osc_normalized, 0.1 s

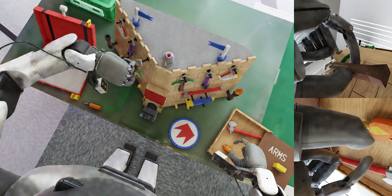R 325 -352 49, -9 19 -98, 99 -12 -11, 31, tips 97 96 121, 80 157 120, 44 105 59, 26 112 67, 5 111 69. L 415 113 232, 69 -48 -55, 53 84 -6, 11, tips 46 -111 134, 37 -142 127, 12 -108 69, -7 -113 76, -29 -111 74. Camera 183 -33 974, 22 9 -97, 36 -93 0

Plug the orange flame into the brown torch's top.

[-0.001, 0.008, -0.011, -0.006, 0.007, -0.056, 0.25, 0.000, 0.000, 0.000, 0.000, 0.000, 0.000, 0.000, 0.000, 0.000, 0.000, 0.000, 0.000, 0.000, 0.000, 0.000, 0.028, -0.011, -0.002, 0.007, -0.004, 0.000, 1.00, 0.000, 0.000, 0.000, 0.000, 0.000, 0.000, 0.000, 0.000, 0.000, 0.000, 0.000, 0.000, 0.000, 0.000, 0.000]
